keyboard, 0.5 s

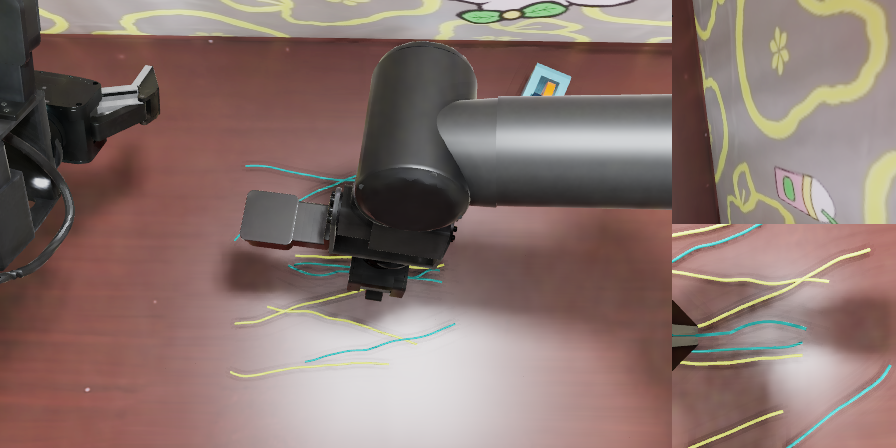R 47 794 172, -1 100 0, 15 0 99, 1. L -215 624 330, 13 58 80, 99 0 -16, 107. Camera 842, 1 96 27, 100 -1 0

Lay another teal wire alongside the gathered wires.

R> d2 f23 w12 e1 x1
